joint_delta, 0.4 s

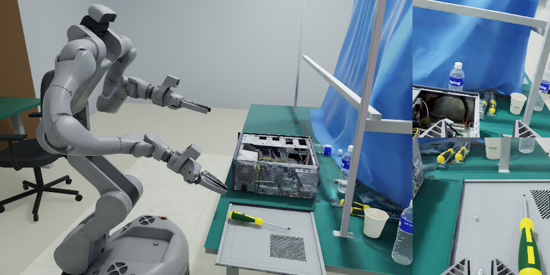R joints -43 -58 -57 -122 61 0 -57, 543 -188 93, 87 -2 -50, -2 -100 -1, 19. L joints 80 8 49 -156 1 44 44, 441 7 356, 97 -8 -25, -4 -99 16, 59. Base. Camera 664 -1263 703, -16 93 -34, 99 17 0

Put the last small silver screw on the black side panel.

done
